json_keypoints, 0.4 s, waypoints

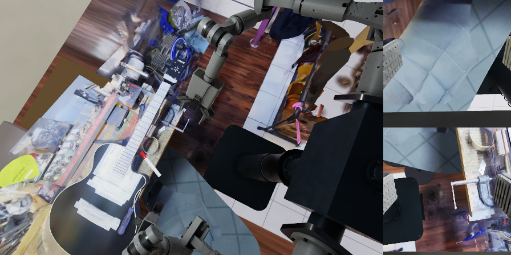R 470 14 239, 7 49 -87, 99 -13 1, 81. L 425 426 142, 2 -2 -100, 2 -100 2, 81. Base. Camera 388 168 1014, 8 -15 -99, -89 -45 0
{"right": {"points": [461.7, -45.1, 343.0, 420.4, 20.7, 238.5, 520.2, 7.5, 239.3]}, "left": {"points": [422.3, 428.8, 261.6, 425.7, 375.9, 142.8, 423.9, 476.5, 140.5]}, "base": [0.0, 0.0, 0.000]}

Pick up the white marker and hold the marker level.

{"right": {"points": [461.7, -45.3, 342.8, 420.4, 20.4, 238.4, 520.1, 7.2, 239.2]}, "left": {"points": [422.3, 428.7, 261.5, 425.7, 375.8, 142.7, 424.0, 476.3, 140.5]}, "base": [19.4, -2.1, 0.000]}
